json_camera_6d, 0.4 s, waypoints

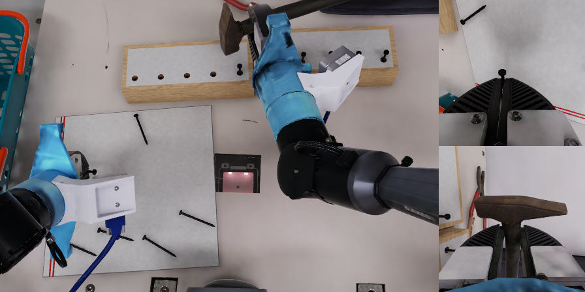R 49 -163 667, -20 -79 57, -5 -57 -82, 20. L -194 37 696, 3 -16 99, 1 99 16, 2. Camera 708, -7 -37 -93
{"right": {"position": [0.049, -0.163, 0.667], "rotation": [-0.977, 0.198, -0.074, -0.055, -0.574, -0.817], "gripper": 0.020}, "left": {"position": [-0.194, 0.037, 0.696], "rotation": [1.000, -0.005, -0.029, 0.010, 0.987, 0.159], "gripper": 0.002}}

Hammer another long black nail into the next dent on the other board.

{"right": {"position": [0.049, -0.163, 0.668], "rotation": [-0.977, 0.199, -0.074, -0.055, -0.576, -0.815], "gripper": 0.000}, "left": {"position": [-0.157, -0.038, 0.680], "rotation": [0.868, -0.257, -0.424, 0.420, 0.837, 0.352], "gripper": 0.000}}
